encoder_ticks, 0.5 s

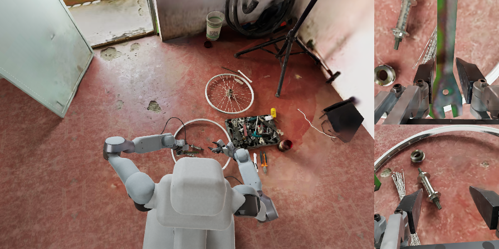R joints -70 57 16 92 10 -21 -43, 418 -136 168, 42 64 -65, 77 -63 -12, 57. L joints 1 -46 77 -95 -32 30 26, 355 68 138, 0 -38 -92, -100 0 0, 26. Camera -21 31 1557, 40 2 -92, 6 -100 0
1249,2698,2233,3095,2163,1804,1562,57,2064,1522,2919,972,1682,2385,2348,26

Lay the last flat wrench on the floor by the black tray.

1487,2662,1922,3116,2068,1764,1470,58,2064,1522,2919,972,1682,2385,2348,0
